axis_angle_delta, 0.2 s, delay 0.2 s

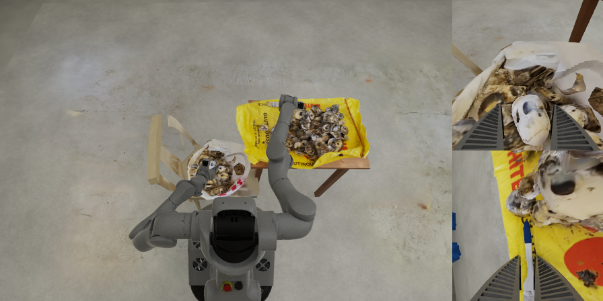R 824 -337 36, 59 -16 -79, -78 16 -61, 21. L 477 127 -130, 66 -14 -74, -21 -98 0, 78. Camera -153 11 1285, 46 1 -89, 1 -100 -1

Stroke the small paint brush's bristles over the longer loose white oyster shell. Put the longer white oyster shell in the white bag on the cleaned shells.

right position: -0.7 0.1 1.2; gripper: 2.2
left position: -0.2 -0.1 2.1; rotation: 0.36 -0.93 -0.10 0.1; gripper: 8.0
